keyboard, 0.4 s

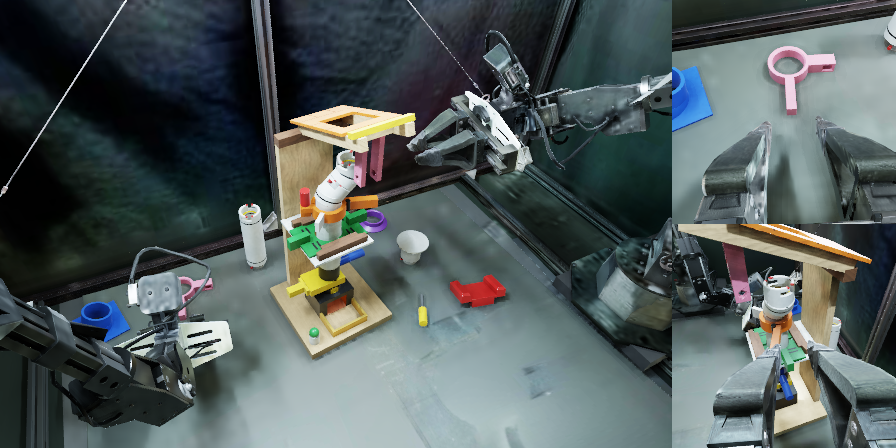R 118 353 538, -96 14 -25, -26 0 97, 19. L -237 599 426, -24 49 84, 96 0 28, 35. Camera 633, 1 67 74, 100 -1 0

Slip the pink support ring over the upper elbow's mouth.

L> a7 f11 w17
